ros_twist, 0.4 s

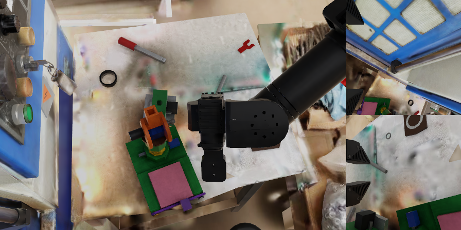R 385 -304 107, 29 -44 -85, 71 69 -11, 32. L 265 234 528, 54 -9 -84, -16 -99 0, 108. Camera 169 35 1039, 26 -26 -93, -71 -71 0

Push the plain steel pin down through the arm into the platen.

right_twist: {linear: {x: 0.017, y: -0.043, z: -0.066}, angular: {x: 0.12, y: -0.14, z: -0.51}}
right_gripper: {position: 0.033}
left_twist: {linear: {x: 0.000, y: 0.000, z: 0.000}, angular: {x: 0.00, y: 0.00, z: 0.00}}
left_gripper: {position: 0.108}
